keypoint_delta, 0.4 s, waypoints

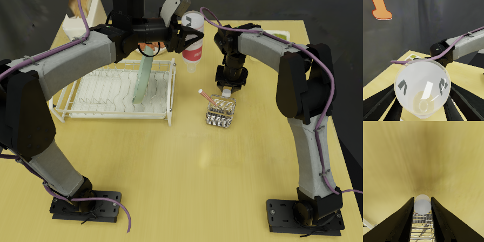R 151 664 484, 0 100 -1, 98 0 -21, 31. L 24 401 498, 91 26 34, 35 -1 -94, 56. Camera 710, -3 88 47, 100 3 0

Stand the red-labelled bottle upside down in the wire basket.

R500509499530499494470499507 L500500500496500511504500489
